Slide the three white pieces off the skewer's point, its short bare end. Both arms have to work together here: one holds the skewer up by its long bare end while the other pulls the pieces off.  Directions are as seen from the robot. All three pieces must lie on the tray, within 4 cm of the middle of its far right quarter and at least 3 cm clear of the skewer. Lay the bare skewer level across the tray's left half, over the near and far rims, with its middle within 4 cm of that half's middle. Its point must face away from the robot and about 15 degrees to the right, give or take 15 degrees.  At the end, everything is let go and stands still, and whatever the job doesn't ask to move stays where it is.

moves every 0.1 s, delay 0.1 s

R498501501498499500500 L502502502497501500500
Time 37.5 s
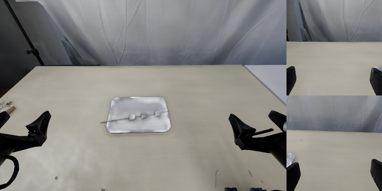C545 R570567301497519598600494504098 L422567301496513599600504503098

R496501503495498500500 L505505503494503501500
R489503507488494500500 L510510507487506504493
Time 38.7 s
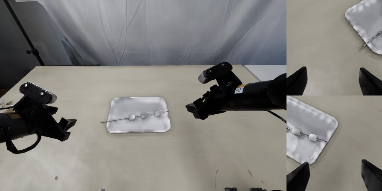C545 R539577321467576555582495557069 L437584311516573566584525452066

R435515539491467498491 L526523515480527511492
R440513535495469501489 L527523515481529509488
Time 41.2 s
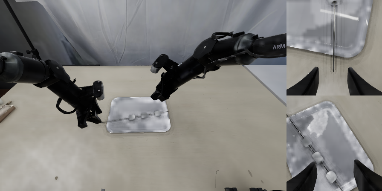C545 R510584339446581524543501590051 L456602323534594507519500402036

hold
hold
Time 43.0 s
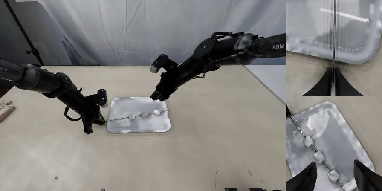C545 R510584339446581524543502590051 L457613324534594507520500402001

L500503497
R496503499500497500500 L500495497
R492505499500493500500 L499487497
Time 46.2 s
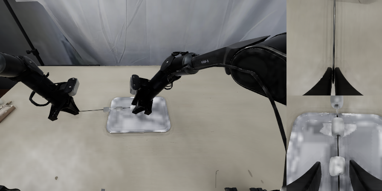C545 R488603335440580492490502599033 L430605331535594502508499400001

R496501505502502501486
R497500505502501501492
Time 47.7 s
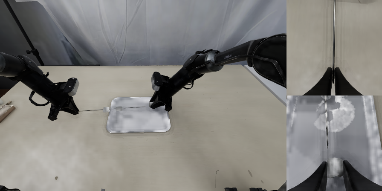C545 R508603340440580496497502600021 L430604331535594502508500400001

R485502533502522500490
R485507525501517501490
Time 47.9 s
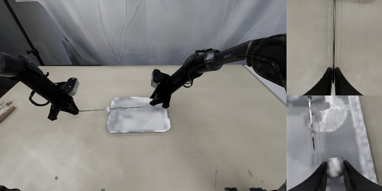C545 R508603344440580501505502600021 L430604331535594502508500400001

R487511517501513501490
R491514512501508501490
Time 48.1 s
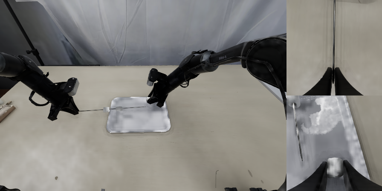C545 R504605348441580508516502599021 L430604331535594502508500400001

R496516510501506500490
R498517507501504500490
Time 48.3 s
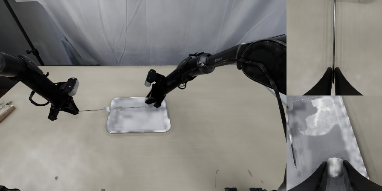C545 R503606349440580510519502598021 L430604331535594502508500400001

R499516505501503500490
R500512504501502500514
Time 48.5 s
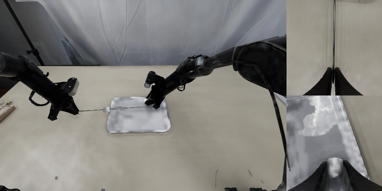C545 R503609350440580511520502598021 L430604331535594502508500400001

R500507504501502499512
R500504504501502499509
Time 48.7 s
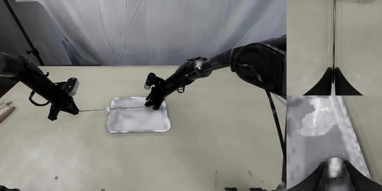C545 R503610350440579511521502598024 L430604331535594502508500400001

R500502504
R500502503
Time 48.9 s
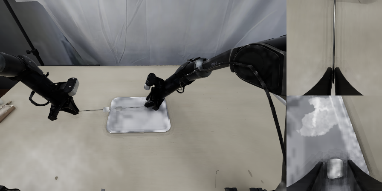C545 R503611350440580511521502598033 L430604331535594502508500400001

R500502503
R502493503
R503483503
R498465498501499499500
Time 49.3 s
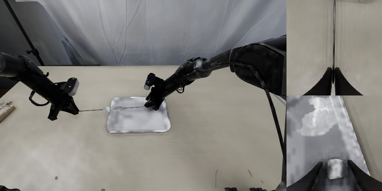C545 R503610350441580511521502598033 L430604331535594503508500400001

R493449494501496500500
R472456483501490500505
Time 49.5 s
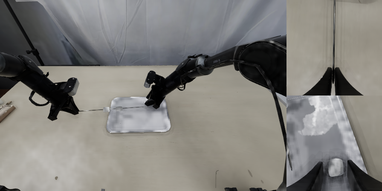C545 R503606349441580511520501598033 L430604331535594503508500400001

R454471473501484500505
R444487467501481500506
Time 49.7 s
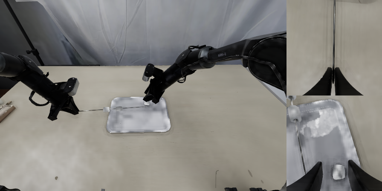C545 R499598348440580509515501599036 L430604331535594503508500400001

R442494466500480500500
R454498474500485500500
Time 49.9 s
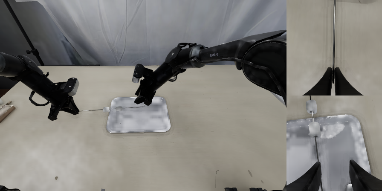C545 R489596341439580502503500600039 L430604331535594503508500400001

R468500482500490499500
R483501492500495499500
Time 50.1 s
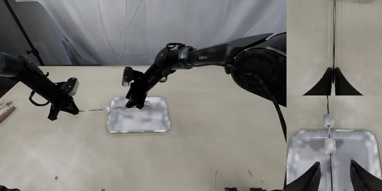C545 R481596336439579496494500600040 L430604331535594503508500400001

R492501498
R498500501
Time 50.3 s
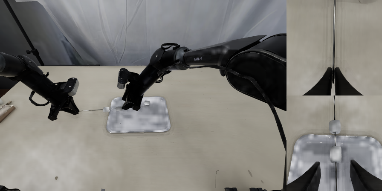C545 R479596335440580494491500600040 L430604331535594503508500400001

R499500502
R499500502
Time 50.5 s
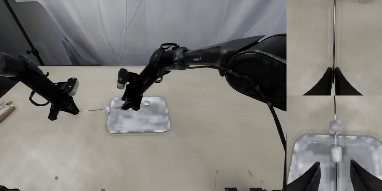C545 R479596335440580494490500600040 L430604331535594503508500400001

R499500502
R499500502
R499500502
R499500502
hold
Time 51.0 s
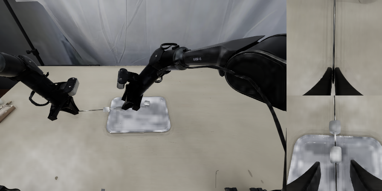C545 R479596335440580494490500600040 L430604331535594503508500400001

hold
hold
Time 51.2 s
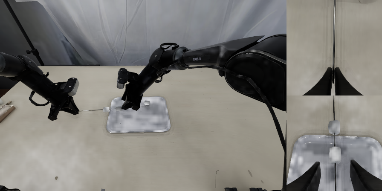C545 R479596335440580494491500600040 L430604331535594503508500400001

hold
R495506500
R490512499500501501500
R486517499
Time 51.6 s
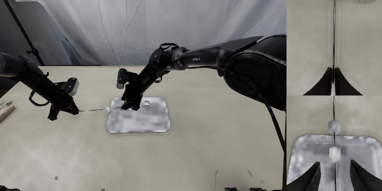C545 R478596335440580494491500600040 L430604331535594503508500400001

R484519500
R485517502
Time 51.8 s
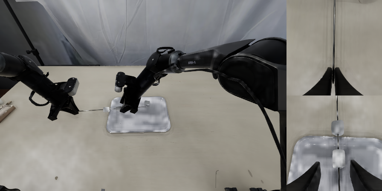C545 R477599333441580492490502599040 L430604331535594503508500400001

R486514504
R490507505502501502473
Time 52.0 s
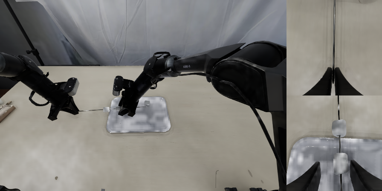C545 R474604333441580492490503599040 L430604331535594503508500400001

R494502505502501502473
R496499504502501502484
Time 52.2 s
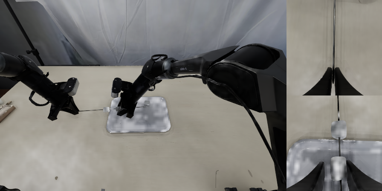C545 R473605333441580492491502600024 L430604331535594502508500400001

R497498502501501501494
R498498502501501501494
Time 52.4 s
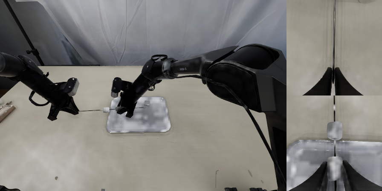C545 R473605334440580493491502600020 L430604331535594502507500400001

R498498502501501501494
R507498503501501501504
